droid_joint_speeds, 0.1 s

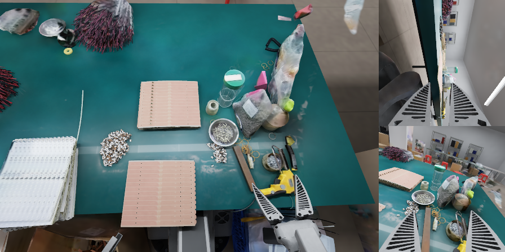R joints -156 6 5 -167 -20 -25 18, 353 -252 177, 91 2 -41, 14 -95 28, 119. L joints 144 22 -21 -83 -78 35 -73, 181 285 13, 85 -52 -2, 1 -2 100, 45. Camera 332 32 728, 37 -3 -93, -3 -100 2

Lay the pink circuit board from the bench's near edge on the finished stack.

[0.00, 0.00, 0.00, 0.00, 0.00, 0.00, 0.00, 0.01, -0.08, 0.09, 0.21, 0.22, -0.15, -0.16, -0.12, 0.63]
